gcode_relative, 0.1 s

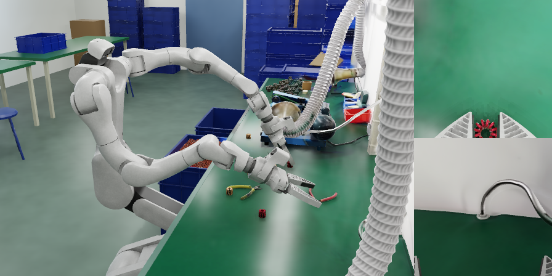R 518 -219 134, 91 3 -42, 2 -100 -2, 119. L 491 296 37, 49 8 -87, 17 -98 1, 24. Base. Camera 280 -1521 805, -10 93 -34, 99 10 0

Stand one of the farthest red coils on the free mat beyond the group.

T2 G91 G1 X0.0 Y0.1 Z-0.6 A0.0 B0.0 C0.0 S19.8
